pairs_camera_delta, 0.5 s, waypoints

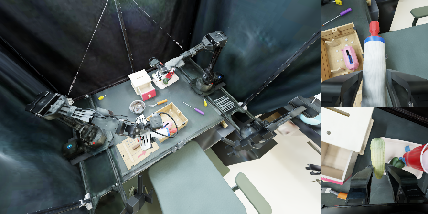R -15 -235 984, -31 10 95, 66 -69 29, 23. L -24 136 594, 56 30 77, 26 82 -51, 39. Camera 837, 0 -52 -85

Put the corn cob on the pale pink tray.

R: position x=-2 y=-6 z=+62 rotation rx=+0.8 ry=+5.4 rz=+6.9 grip=-23 | L: position x=+0 y=+0 z=+0 rotation rx=+0.0 ry=-0.1 rz=+0.1 grip=-39
